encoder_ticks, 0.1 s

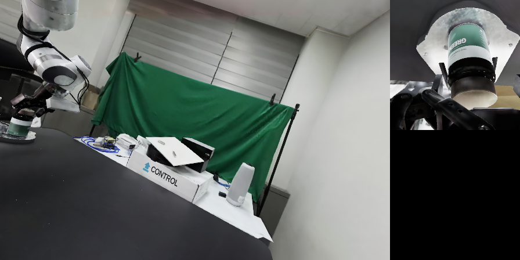R joints 14 56 21 -77 20 141 -83, 650 454 120, -4 51 -86, -100 -5 2, 84. Camera 88 -362 348, 98 20 -3, 20 -91 37
2205,2688,2288,1177,2275,3653,1108,84

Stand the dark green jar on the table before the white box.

2229,2716,2274,1210,2265,3668,1135,84
